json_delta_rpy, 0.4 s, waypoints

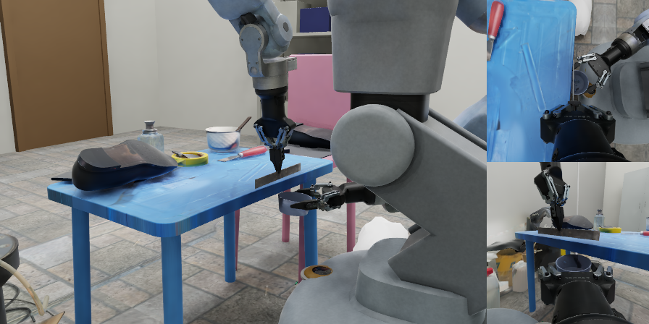R 217 -37 -50, 84 53 -12, 54 -84 0, 79. L 229 10 33, -2 -17 -99, -100 8 1, 2. Camera -202 897 274, 49 -84 -22, -86 -51 -1

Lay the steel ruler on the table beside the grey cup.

{"right": {"position": {"x": 0.2, "y": -0.1, "z": 0.1}, "grip": 0.67}, "left": {"position": {"x": 29.7, "y": -2.0, "z": 42.8}, "rotation": {"roll": -0.1, "pitch": -0.2, "yaw": 0.3}, "grip": 0.00}}
